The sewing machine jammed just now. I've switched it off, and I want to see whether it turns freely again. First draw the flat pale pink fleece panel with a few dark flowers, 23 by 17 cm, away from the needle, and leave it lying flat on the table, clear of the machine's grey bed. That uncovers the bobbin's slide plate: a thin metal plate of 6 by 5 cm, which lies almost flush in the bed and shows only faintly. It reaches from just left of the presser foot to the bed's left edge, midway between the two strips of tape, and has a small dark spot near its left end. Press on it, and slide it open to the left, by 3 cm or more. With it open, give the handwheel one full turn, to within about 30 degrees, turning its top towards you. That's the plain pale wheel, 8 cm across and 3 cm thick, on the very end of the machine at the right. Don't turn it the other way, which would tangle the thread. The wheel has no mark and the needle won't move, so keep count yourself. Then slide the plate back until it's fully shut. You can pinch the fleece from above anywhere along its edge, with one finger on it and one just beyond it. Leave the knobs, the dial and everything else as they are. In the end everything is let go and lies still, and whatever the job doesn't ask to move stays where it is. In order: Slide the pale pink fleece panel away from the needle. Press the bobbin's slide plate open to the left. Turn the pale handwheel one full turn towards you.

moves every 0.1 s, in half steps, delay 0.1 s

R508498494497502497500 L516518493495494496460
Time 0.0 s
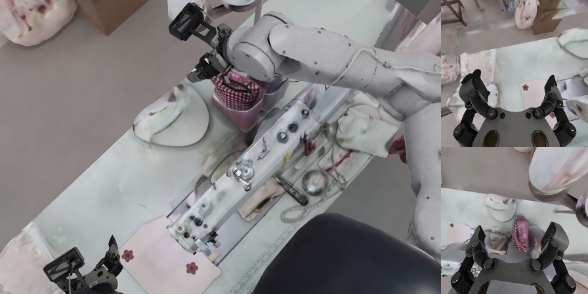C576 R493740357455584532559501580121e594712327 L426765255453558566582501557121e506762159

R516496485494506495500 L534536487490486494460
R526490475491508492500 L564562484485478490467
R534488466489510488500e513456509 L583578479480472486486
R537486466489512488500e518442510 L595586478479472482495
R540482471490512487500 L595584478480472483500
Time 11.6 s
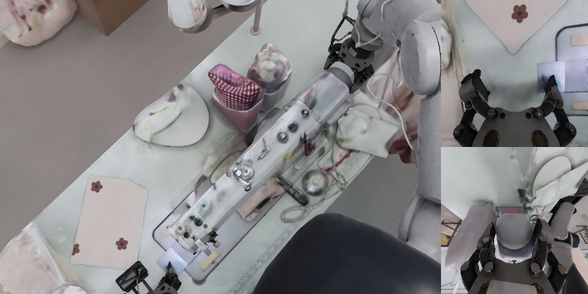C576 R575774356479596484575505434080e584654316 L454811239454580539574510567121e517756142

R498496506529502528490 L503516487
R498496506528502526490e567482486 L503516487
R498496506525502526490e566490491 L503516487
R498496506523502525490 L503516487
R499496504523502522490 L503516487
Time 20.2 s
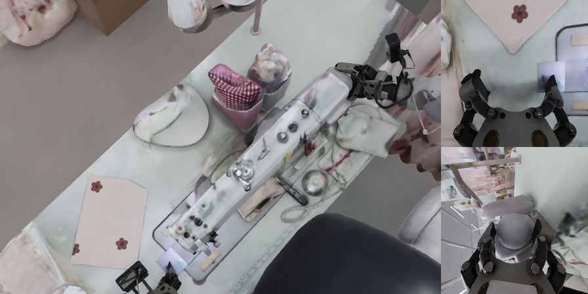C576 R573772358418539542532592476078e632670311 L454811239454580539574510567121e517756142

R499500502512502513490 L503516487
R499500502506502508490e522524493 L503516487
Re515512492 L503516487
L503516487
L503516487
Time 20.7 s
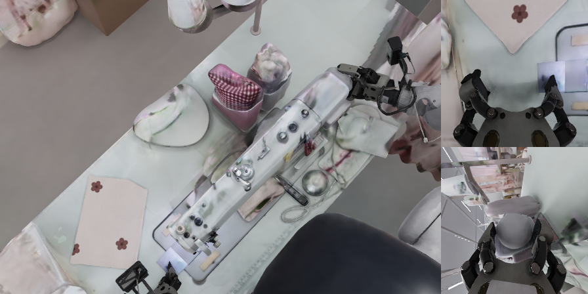C576 R573772358416532545526595481078e636676311 L454811239454580539574510567121e517756142

L503516487
L503516487
L503516487
L503516487
R499502502499502502523 L503516487
R499502502498502499523 L503516487
R499498502492500494517 L503516487
R499492504488498487500e504468483 L503516487
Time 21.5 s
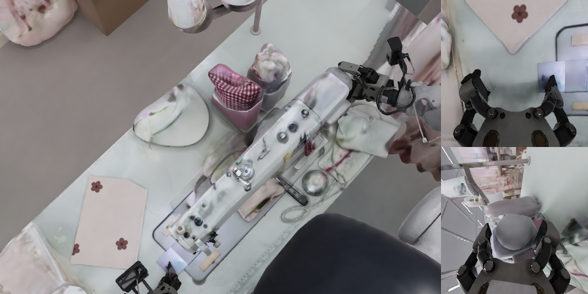C576 R572773358417535544528593478100e636673310 L454811239454580539574510567121e517756142

R498488509481500479500e498450477 L503516487
R495486509475500474500 L503516487
R496492505466500463500 L503516487
R497498503460498455500 L503516487
R499498502458498454500 L503516487
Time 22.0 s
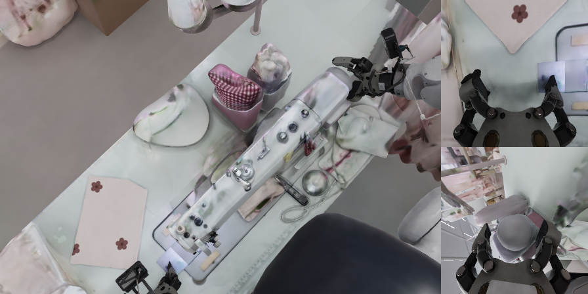C576 R573773358433569528553570452100e631662307 L454811239454580539574510567121e517756142

R500498503460498455500 L503516487
R502500501458498454500 L503516487
R502502501458498454500 L503516487
R502504501458498454500 L503516487
R503506500457498452500 L503516487
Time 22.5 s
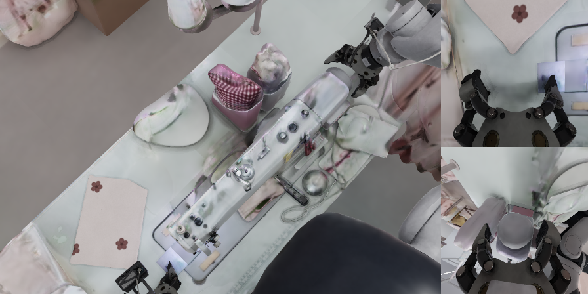C576 R574773357470595492573518434100e615657313 L454811239454580539574510567121e517756142

R503506500457498452500 L503516487
R506508500457498452500 L503516487
R507508498466498460500e365548535 L503516487
R504510498476498469500e381546519 L503516487
R510506501488496480500 L503516487
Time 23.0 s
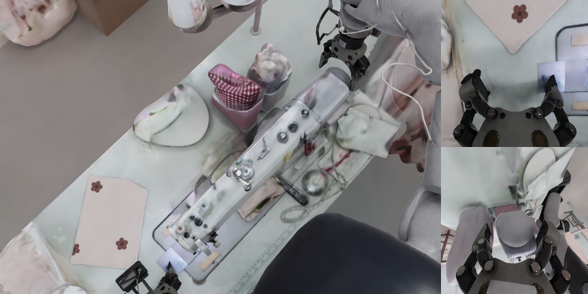C576 R574773355502591458571469436100e590665322 L454811239454580539574510567121e517756142

R509506502497498492500 L503516487
R506502500 L503516487
R503502500 L503516487
L503516487
L503516487
L503516487
L503516487
R502500501501500498460 L503516487
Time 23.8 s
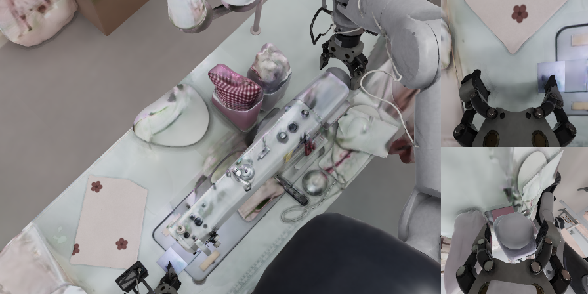C576 R575773356506590457570466437100e583667323 L454811239454580539574510567121e517756142

R503500500503500500460 L503516487
R498500499502500501473 L503516487
R497500500500500503481e464496493 L503516487
R497500500506500508481e468484488 L503516487
R497500503513498509481 L503516487
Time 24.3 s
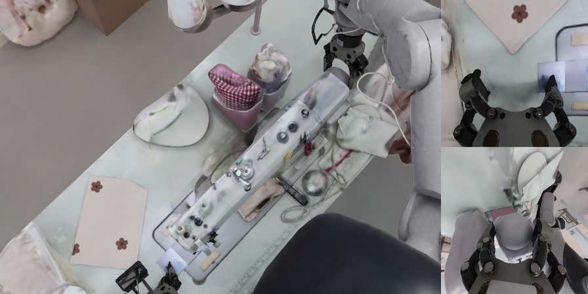C576 R576773356504591459570468437080e583665322 L454811239454580539574510567121e517756142

R496500502520500520490 L503516487
R495500503526500528490 L503516487
R495498503529500530490e553450475 L503516487
R495498503529500530490e556456474 L503516487
R495498503528500529490 L503516487
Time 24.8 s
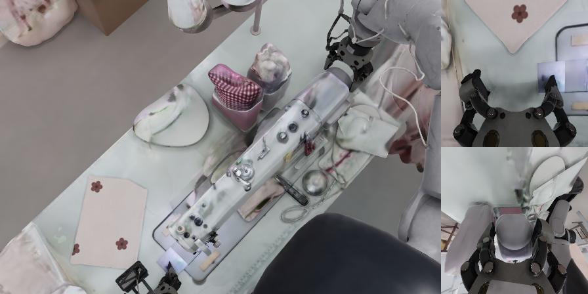C576 R575774356484597480575499434080e591656317 L454811239454580539574510567121e517756142

R495498503528502529490 L503516487
R495498503528502529490 L503516487
R496498502526502528490 L503516487
R496496502525502526490 L503516487
R496496502525502524490 L503516487
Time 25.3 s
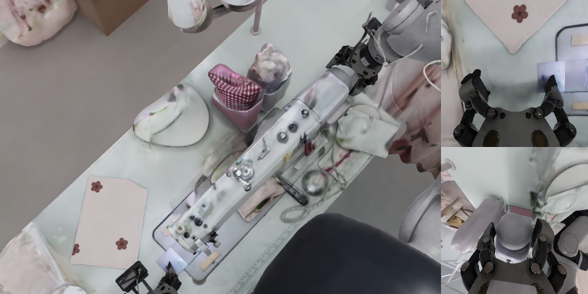C576 R574774357460592502571533438080e605651312 L454811239454580539574510567121e517756142

R496496502523502522490 L503516487
R496496502520502523490 L503516487
R497496500520502523490 L503516487
R499496502520502523490 L503516487
R499496502520502523490 L503516487
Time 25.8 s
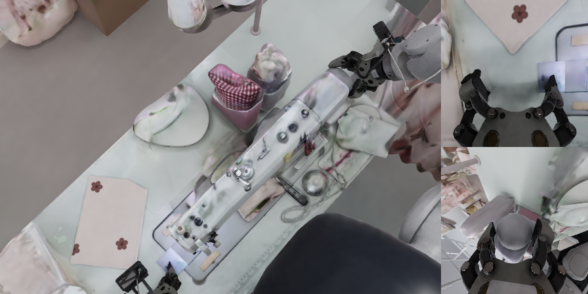C576 R574774358442579519562558447080e615653311 L454811239454580539574510567121e517756142

R499496502520502523490 L503516487
R499496502522502521490 L503516487
R499498502522502521490 L503516487
R499498502520502523490 L503516487
R499498502520502523490 L503516487
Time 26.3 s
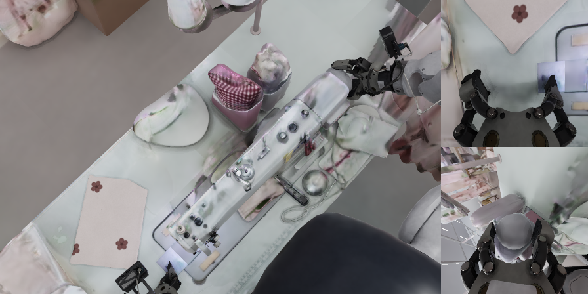C576 R573773358428561533548578460080e624660311 L454811239454580539574510567121e517756142

R499498502520502523490 L503516487
R499498502519504521490e549546495 L503516487
R499498502519504521490e552552492 L503516487
R499496502520502523490 L503516487
R499498502516502519490 L503516487
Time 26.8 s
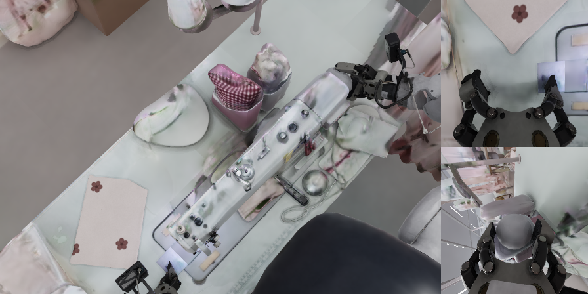C576 R573772359418540542532592476080e632670311 L454811239454580539574510567121e517756142

R500498500511502515490 L503516487
R500500500506502508490e523524491 L503516487
Re516512490 L503516487
L503516487
L503516487
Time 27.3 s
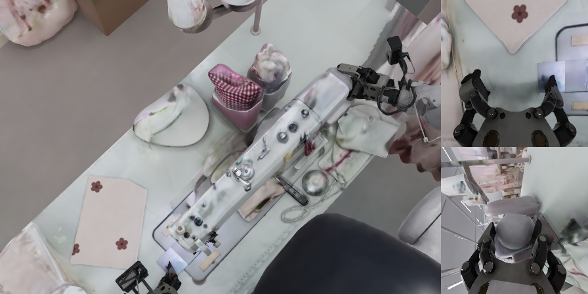C576 R573772359416532544527595481080e636676311 L454811239454580539574510567121e517756142

L503516487
L503516487
L503516487
L503516487
R500500500497502500521 L503516487
R500500500497502500521 L503516487
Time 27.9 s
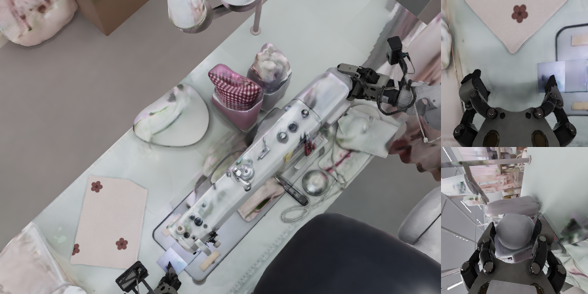C576 R573772358417532545526594480083e636675310 L454811239454580539574510567121e517756142

R499494504495500493516 L503516487
R499488510489500488500e503468484 L503516487
R495486509481500479500e498448477 L503516487
R494486510474500472500 L503516487
R494488508467498464500 L503516487
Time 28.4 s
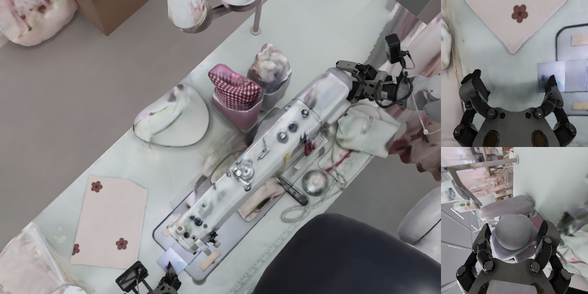C576 R573773358424552538541584465099e634667308 L454811239454580539574510567121e517756142

R498494506461500456500 L503516487
R497496503458498454500 L503516487
R496496502458498456500 L503516487
R499496504458498456500 L503516487
R497498503457498455500e421490537 L503516487
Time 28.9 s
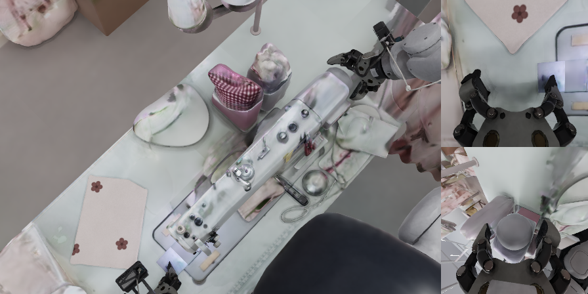C576 R574774357454589507568540438099e623657309 L454811239454580539574510567121e517756142

R499500504458498454500e404502547 L503516487
R502504501457498452500 L503516487
R500504500457500452500 L503516487
R500506500458498454500 L503516487
R501506498466496463500 L503516487
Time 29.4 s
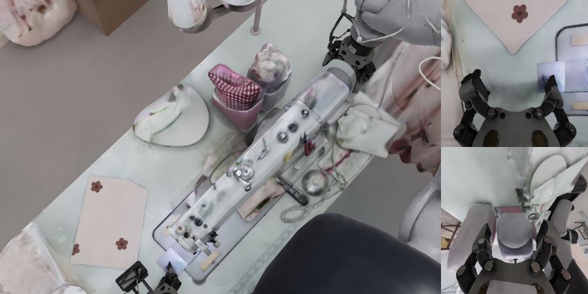C576 R576773356494594468573482434099e600661319 L454811239454580539574510567121e517756142

R500506497475498471500e388544520 L503516487
R498504499487500484500e425522507 L503516487
R502504504499498492500 L503516487
L503516487
R496498499 L503516487
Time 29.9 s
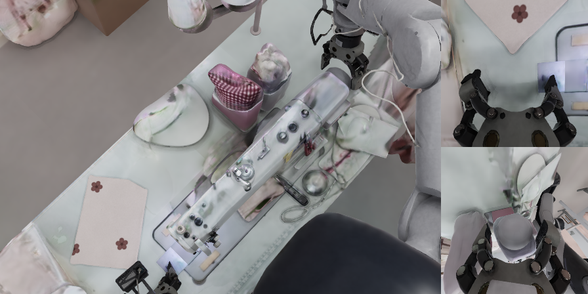C576 R576774356507590458570465437099e584667323 L454811239454580539574510567121e517756142

R496498499 L503516487
R496498499 L503516487
R496498499 L503516487
L503516487
L503516487
R498500499499500502461 L503516487
R498500499500500503461 L503516487
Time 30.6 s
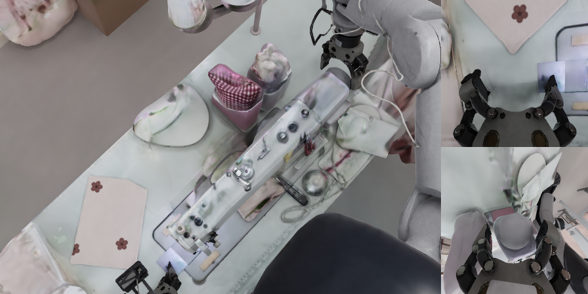C576 R575773355506590457570466437087e583667323 L454811239454580539574510567121e517756142

R502502501502500501474 L503516487
R500502503502500501483e464498493 L503516487
R499502504508500506483e465486489 L503516487
R499502504513498509483 L503516487
R498502506520498520490 L503516487
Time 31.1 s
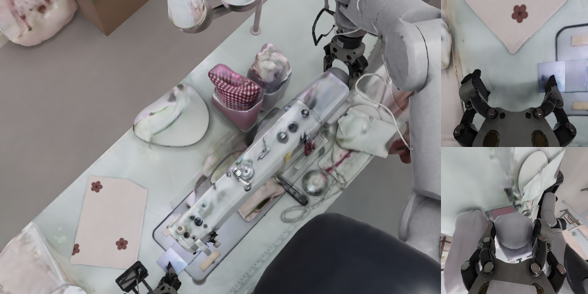C576 R575773355502592461571471435078e582663321 L454811239454580539574510567121e517756142

R495500506526498528490 L503516487
R495500506529498530490e555452476 L503516487
R495500506529500530490e556460477 L503516487
R498500506529500530490 L503516487
R498500506528500529490 L503516487
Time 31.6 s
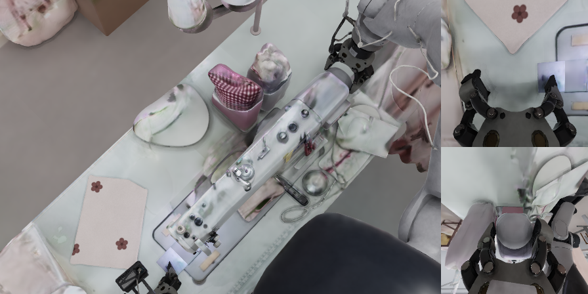C576 R575774356478596484574506433078e594654316 L454811239454580539574510567121e517756142

R498498506526500528490 L503516487
R498498506528500526490 L503516487
R498498506526500525490 L503516487
R498498506525500524490 L505516485
R498498506522500524490 L503516487
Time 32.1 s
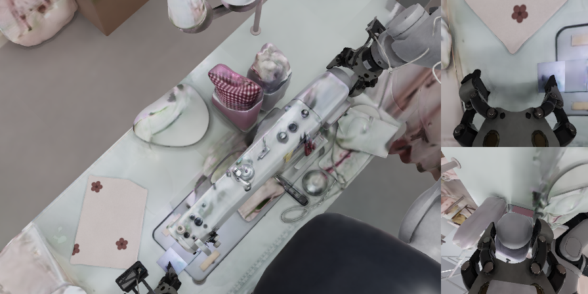C576 R574774357456590506569538438078e608651312 L454811239454580539574510567121e517756142

R498498506522500524490 L503516487
R499498504523502522490 L503516487
R499498504522502521490 L503516487
R499498504522502521490 L503516487
R499498504522502521490 L503516487
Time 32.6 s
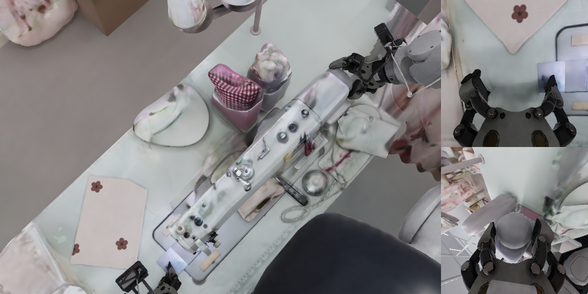C576 R573773357439576522559562448078e617654310 L454811239454580539574510567121e517756142

R499498504520500523490 L503516487
R499498504520500523490 L503516487
R499498504520502523490 L503516487
R499498504522502521490 L503516487
R499498504522502521490 L503516487
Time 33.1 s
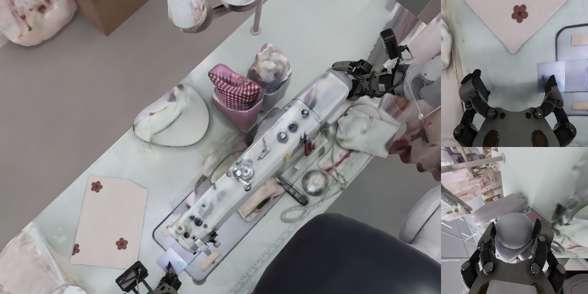C576 R573773358426557535545581462078e626662311 L454811239454580539574510567121e517756142

R500496503520500523490e548548496 L505516485
R500498503520500523490e552554492 L503516487
R499496504522502524490 L503516487
R500498503517502517490 L503516487
R500498503512500513490 L503516487
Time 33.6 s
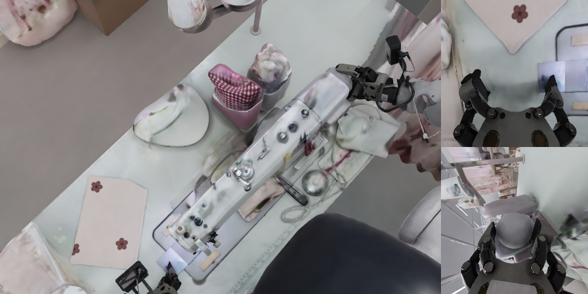C576 R573772358418536544529593478078e634672311 L454811239454580539574510567121e517756142

R500500503506500508490e522524493 L503516487
Re516512490 L503516487
L503516487
L503516487
L503516487
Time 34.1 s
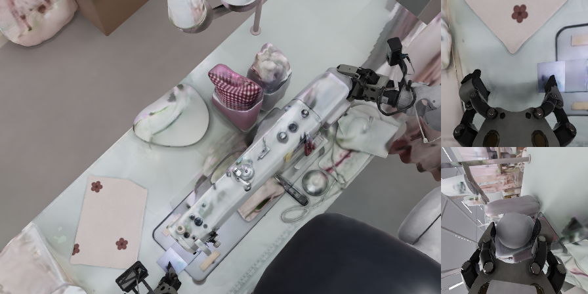C576 R572772358416532544526595480077e637676310 L454811239454580539574510567121e517756142

L503516487
L503516487
L503516487
R500500503500500500540 L509516492
R502500504500500500540 L517516499
R504498501500500500534 L526516509
R507498498498500499515 L534516519
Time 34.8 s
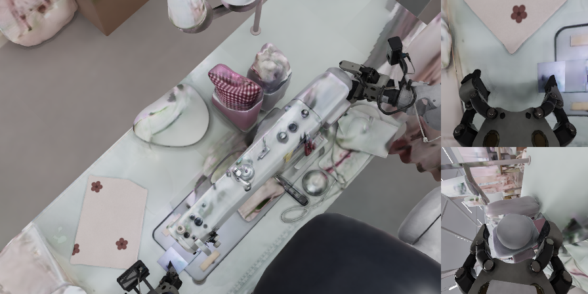C576 R573772359417532545526595480117e637676310 L455811240453580538573510567121e518756143

R513496498e512492486 L534516519
R517494499498500496500e513490485 L533516517
R521490500497500497500 L525516511
R527488499495498496500 L522516505
R531488500495500493500 L517516501
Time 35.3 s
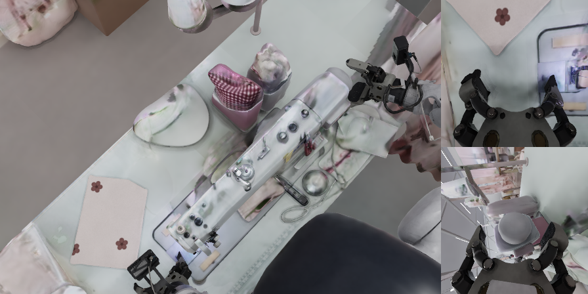C576 R577771358417535544528593477120e638673308 L461811245454580538573510567121e519757146

R531486503495500490500 L519516503
R530486499492498491500 L512508502
R528484501492500491500 L507502504
R528484501492500491500 L503486500
R527484499492498491500 L498472499
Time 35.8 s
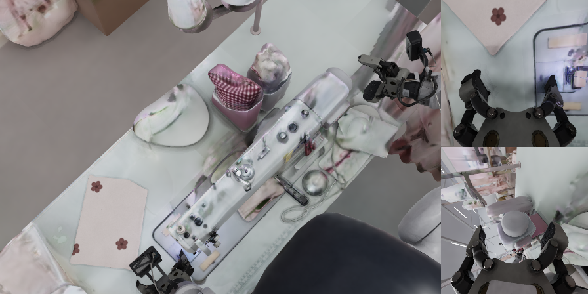C576 R585768358420545541535589471120e636665305 L462811246455582536574510567121e519758147

R528484501492500491500 L485450493
R529482503492500491500 L477440483
R523484501494500492500 L473446479
R519488503497500495500 L476458479
R510494501 L485478487
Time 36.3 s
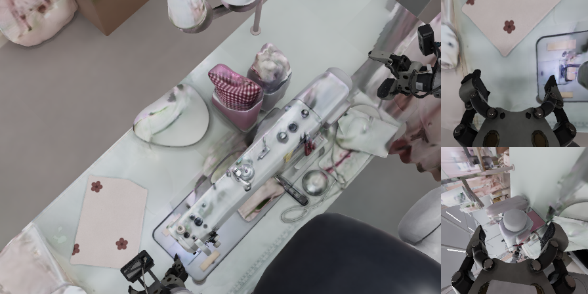C576 R591765358424552538541584465120e635659303 L458799242456582537574510566121e518757146

R504498501 L493492496
hold
hold
hold
hold
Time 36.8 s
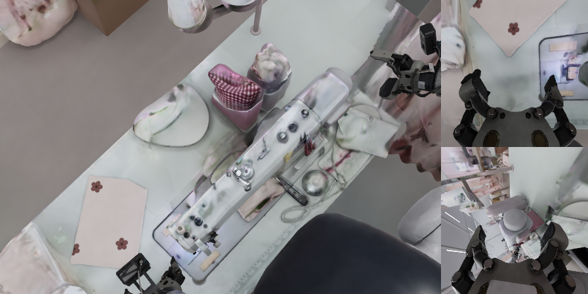C576 R591764358424553538541584465120e635659302 L457798241455581537574511566121e517757145

hold
hold
hold
hold
hold
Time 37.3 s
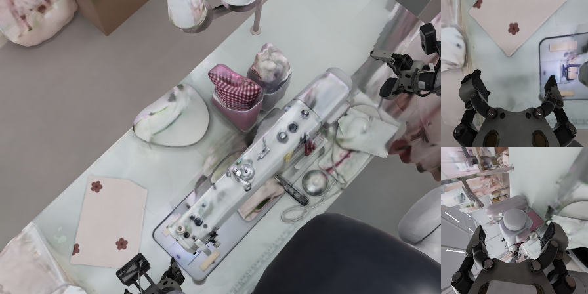C576 R591764358424553538541584465120e635659302 L457798241455581537574511566121e517757145

hold
hold
hold
hold
hold
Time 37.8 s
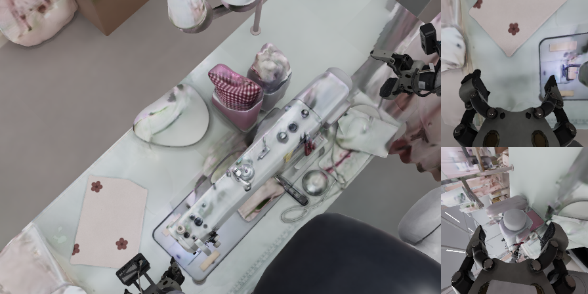C576 R591764358424553538541584465120e635659302 L457798241455581537574511566121e517757145

done
